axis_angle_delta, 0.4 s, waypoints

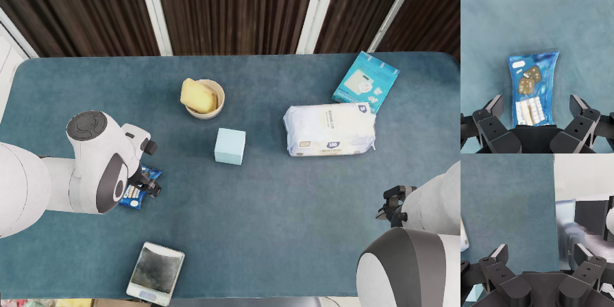R 326 -255 305, -2 0 -100, -100 0 2, 85. L 479 251 25, -1 -2 -100, -36 -93 2, 85. Camera 219 -18 872, 40 4 -92, 8 -100 -1

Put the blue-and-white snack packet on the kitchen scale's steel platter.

left position: 0.3 0.4 -1.2; rotation: 0.72 -0.35 -0.60 1.7
